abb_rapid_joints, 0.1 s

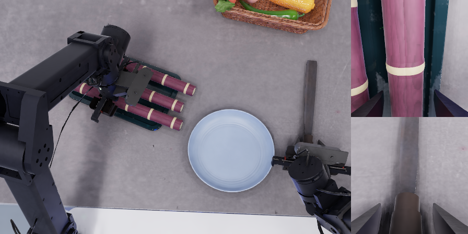R joints 41 79 4 33 38 31, 249 -224 18, 83 -9 -55, -11 -99 -1, 45. L joints -14 112 74 -52 -4 98, 344 237 26, 0 6 -100, -93 36 2, 44. Camera -13 11 852, 36 9 -93, 5 -100 -7
T_ROB_R: MoveAbsJ [40.7,79.0,3.8,33.1,38.1,31.0], vmax, fine, tool0;
T_ROB_R: g_MoveTo 45.2;
T_ROB_L: MoveAbsJ [-14.3,111.6,74.3,-52.1,-3.8,98.4], vmax, fine, tool0;
T_ROB_L: g_MoveTo 43.7;

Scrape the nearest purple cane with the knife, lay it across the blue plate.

T_ROB_R: MoveAbsJ [40.2,81.7,3.1,36.7,37.1,30.1], vmax, fine, tool0;
T_ROB_R: g_MoveTo 44.4;
T_ROB_L: MoveAbsJ [-14.3,112.0,73.6,-50.3,-4.3,97.8], vmax, fine, tool0;
T_ROB_L: g_MoveTo 42.5;
